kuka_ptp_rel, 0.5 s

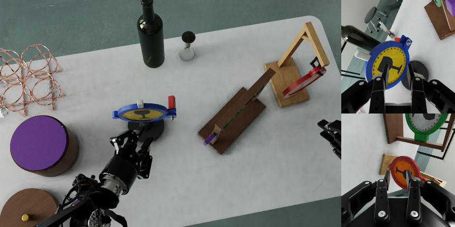R joints 16 -84 32 106 -13 3 3, 359 -380 188, 73 24 -64, 56 33 76, 35. L joints -33 30 -26 -110 -19 34 -12, 409 71 175, 74 -48 -48, -67 -39 -63, 35. Camera 202 34 1011, 29 -4 -96, -14 -99 0

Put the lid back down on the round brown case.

R: GRIP(35.9)
L: PTP_REL {A1 7.05, A2 14.40, A3 -3.24, A4 -5.47, A5 -11.24, A6 -8.09, A7 -0.55}
L: GRIP(35.8)
